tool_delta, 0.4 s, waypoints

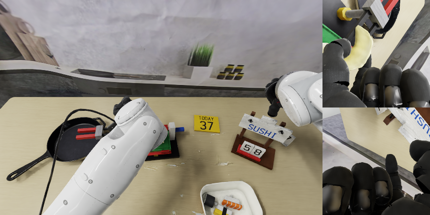R 346 388 366, 12 99 -7, -52 0 -86, 28, tips -41 -144 186, -23 -178 186, -26 -129 97, -21 -133 86, 2 -125 79. L -143 468 359, -45 89 -9, -22 -1 97, 26, tips -34 131 200, -15 161 194, -20 121 110, -9 124 99, -1 121 84. Camera 615, -1 72 70, 100 1 0

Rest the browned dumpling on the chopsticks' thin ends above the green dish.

R500500501500500500499t500500500i500500500 L499500502500500500504t500500500i500500500
